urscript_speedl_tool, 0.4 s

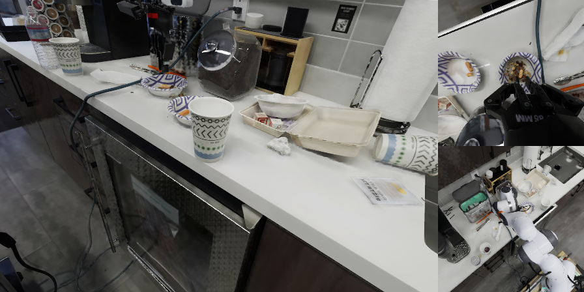R -159 215 735, 0 100 -1, -55 1 84, 25. Camera 299, 5 56 82, 100 -9 0

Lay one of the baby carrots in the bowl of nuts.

speedl(in_tool([0.019, 0.001, -0.082, 0.00, 0.00, 0.01]), a=5)
rq_move(32)
